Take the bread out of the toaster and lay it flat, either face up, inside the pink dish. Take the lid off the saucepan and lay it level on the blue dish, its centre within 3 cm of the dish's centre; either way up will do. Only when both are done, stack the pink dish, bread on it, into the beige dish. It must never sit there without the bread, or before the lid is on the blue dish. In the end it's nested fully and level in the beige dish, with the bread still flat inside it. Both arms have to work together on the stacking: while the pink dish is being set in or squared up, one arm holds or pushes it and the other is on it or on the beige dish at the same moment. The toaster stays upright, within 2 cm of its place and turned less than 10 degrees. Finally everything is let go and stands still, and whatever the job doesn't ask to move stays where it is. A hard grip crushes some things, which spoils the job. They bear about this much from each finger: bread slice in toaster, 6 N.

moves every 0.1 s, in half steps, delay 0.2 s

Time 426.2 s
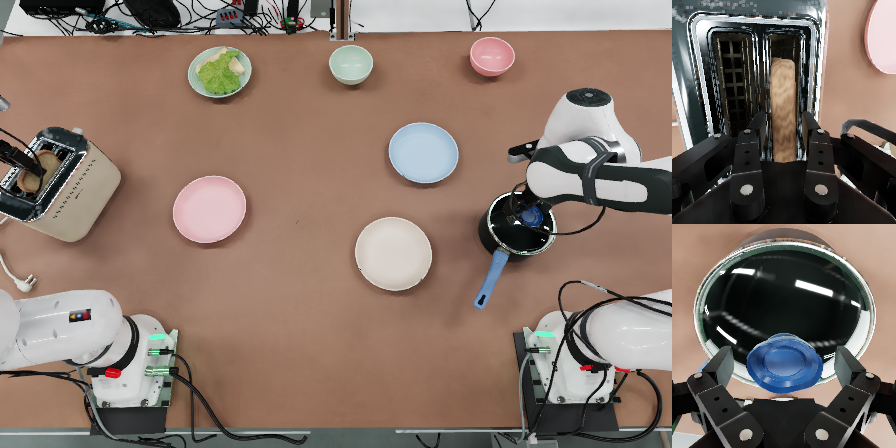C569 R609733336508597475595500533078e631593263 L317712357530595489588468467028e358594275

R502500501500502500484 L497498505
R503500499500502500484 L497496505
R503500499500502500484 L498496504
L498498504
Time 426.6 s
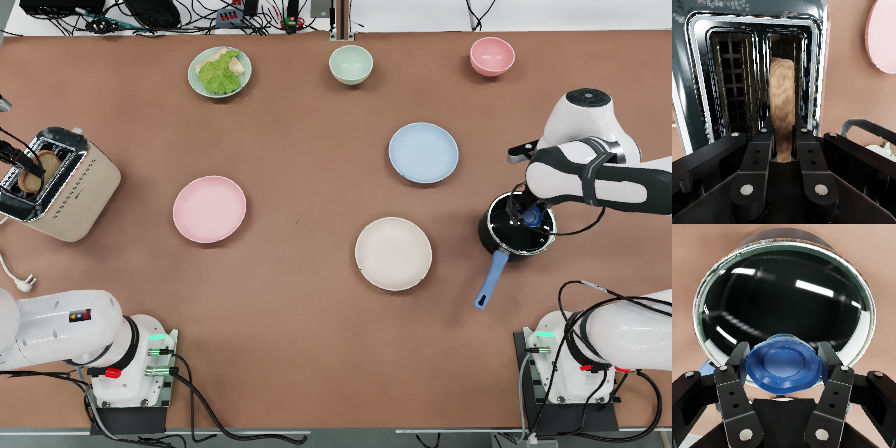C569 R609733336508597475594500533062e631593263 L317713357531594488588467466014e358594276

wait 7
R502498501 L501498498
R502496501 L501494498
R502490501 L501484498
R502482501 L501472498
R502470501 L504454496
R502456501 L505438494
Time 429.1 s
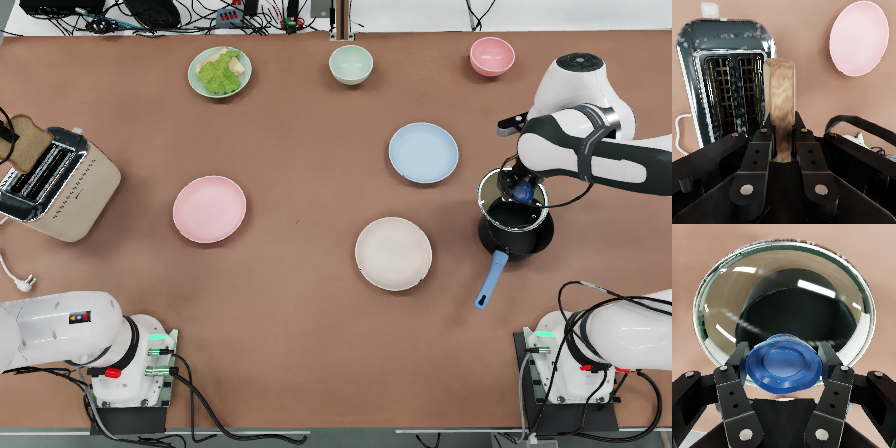C569 R599722348509597478593500536062e629593266 L326680360525596491589473464014e363593260

R440498562495490497490 L583518459514496540500
R443496561497488496490 L575524461514496540500
R444494559497488496490 L574534463514496540500
R447494558498488495490 L571542466516496539500
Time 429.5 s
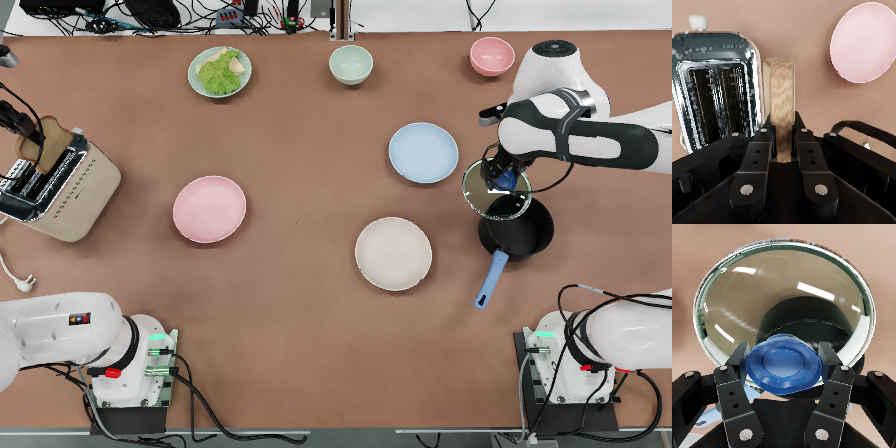C569 R591723356508597477592501538062e626594277 L340680359510599496592489463014e367594247

R448494559498488495490 L568548467516496539500
R459492547496490494490 L542536469514496531500
R459492547496490494490 L539536470514496531500
R458494548498490495490 L538538472515496532500
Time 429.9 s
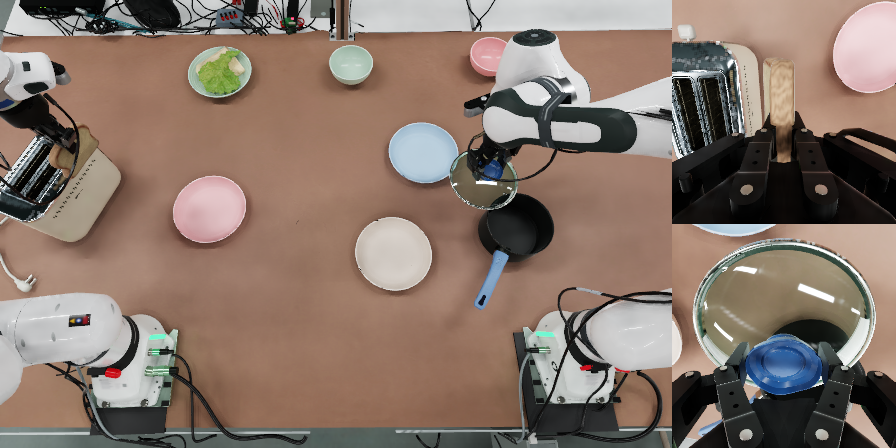C569 R585724363508597477591502541062e624596285 L354686357496600502592505462014e371596239

R453494555498488495490 L548546475515496537500
R461492543498490495490 L537536476514498531500
R460492545498490495490 L538536477515498532500
R458494548498490495490 L537536478517498533500
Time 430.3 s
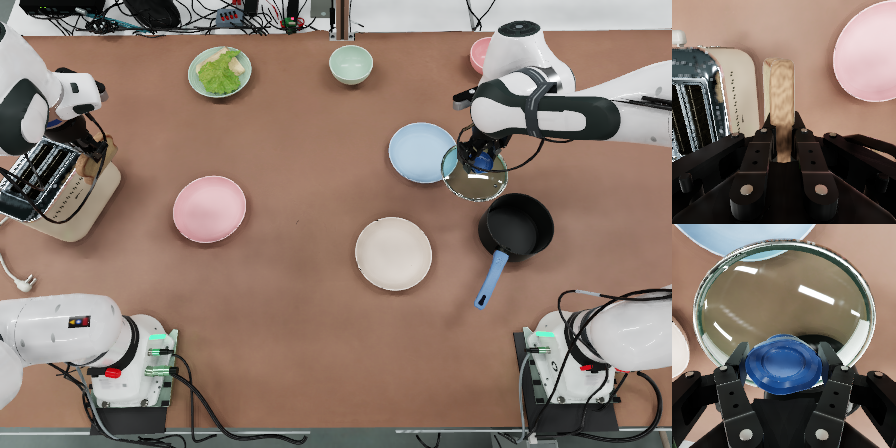C569 R580725368509597477590502543062e621598291 L363693356485599506591516463014e374597235

R453494555498488495490 L546542478517496537500
R460492545499490493490 L532532480515496532500
R457494546499490493490 L533534483515498532500
R456496548499490493490 L533538487517498533500
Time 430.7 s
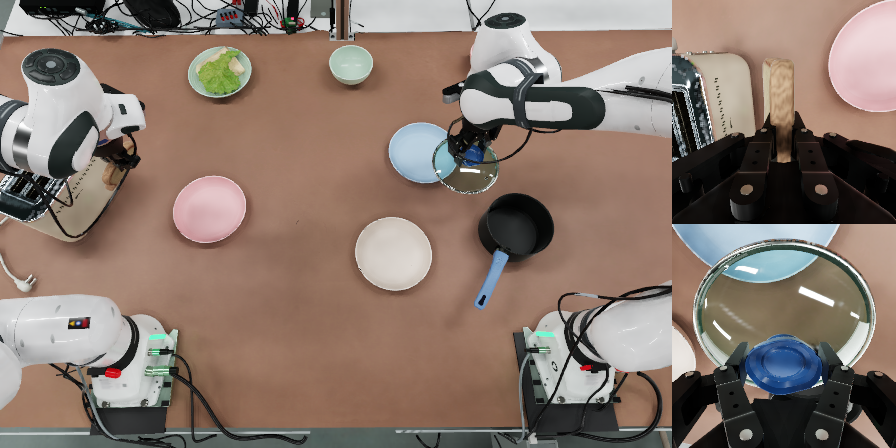C569 R575726374509597477589502545062e619601297 L373700355473596510588529463014e377598234

R454496553498490495490 L543546490518498536500
R463496544498490495490 L533540492514498529500
R462500546498492495490 L537544494513498529500
R462504546498492495490 L538546499513498529500
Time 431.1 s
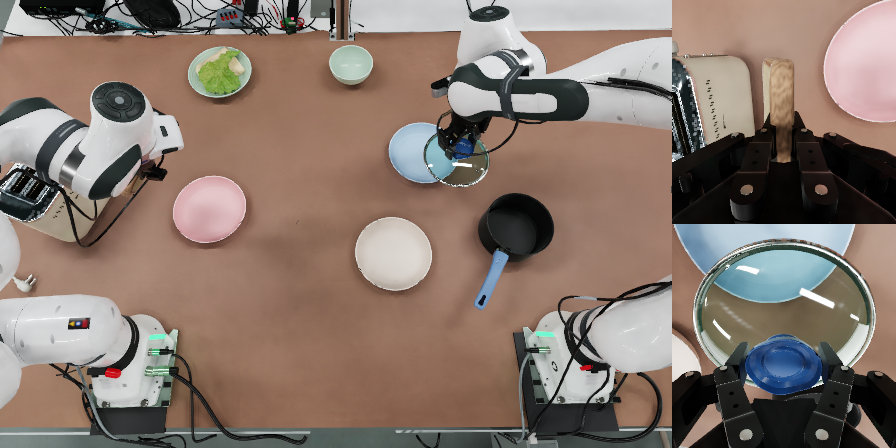C569 R570727379510597478588502547062e617604303 L382705353461590516584543466014e381598234

R458506548499490493490 L546552502515498532500
R464504540499492493490 L535540506512498526500
R463510538501492494490 L539542511512498526500
R466516537500494496490 L540542513511496528500
